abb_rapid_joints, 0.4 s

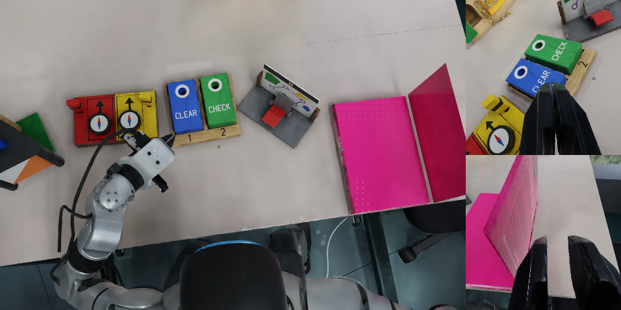R joints 32 -67 -59 39 45 13 75, 155 -468 162, 91 11 -41, 11 -99 -2, 16. L joints -27 45 2 -47 -21 69 -34, 301 91 144, 67 -57 -47, -74 -59 -33, 0. Camera 81 0 921, 22 -2 -97, -10 -100 0
T_ROB_R: MoveAbsJ [31.8,-67.0,-59.0,39.3,44.8,12.7,74.5], vmax, fine, tool0;
T_ROB_R: g_MoveTo 16.4;
T_ROB_L: MoveAbsJ [-26.6,45.0,2.1,-47.2,-21.5,69.5,-34.1], vmax, fine, tool0;
T_ROB_L: g_MoveTo 0.0;

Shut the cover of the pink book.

T_ROB_R: MoveAbsJ [34.1,-68.1,-57.7,39.7,47.8,11.5,73.7], vmax, fine, tool0;
T_ROB_R: g_MoveTo 17.7;
T_ROB_L: MoveAbsJ [-26.3,45.3,1.8,-47.0,-21.5,69.0,-34.4], vmax, fine, tool0;
